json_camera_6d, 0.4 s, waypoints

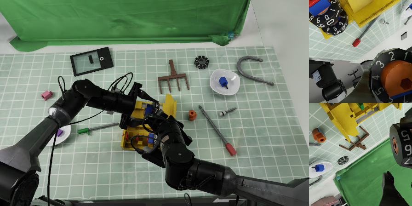R 30 42 656, -8 -41 91, -82 -49 -29, 31. L -16 25 714, 80 23 55, 34 -93 -10, 63. Camera 860, 0 -44 -90
{"right": {"position": [0.030, 0.042, 0.656], "rotation": [-0.565, 0.771, 0.295, -0.821, -0.489, -0.294], "gripper": 0.031}, "left": {"position": [-0.016, 0.025, 0.714], "rotation": [-0.495, -0.272, 0.825, 0.340, -0.935, -0.105], "gripper": 0.063}}

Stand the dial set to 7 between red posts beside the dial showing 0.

{"right": {"position": [0.006, 0.042, 0.652], "rotation": [-0.373, 0.867, 0.330, -0.922, -0.305, -0.238], "gripper": 0.030}, "left": {"position": [-0.016, 0.023, 0.713], "rotation": [-0.494, -0.272, 0.826, 0.337, -0.935, -0.107], "gripper": 0.023}}
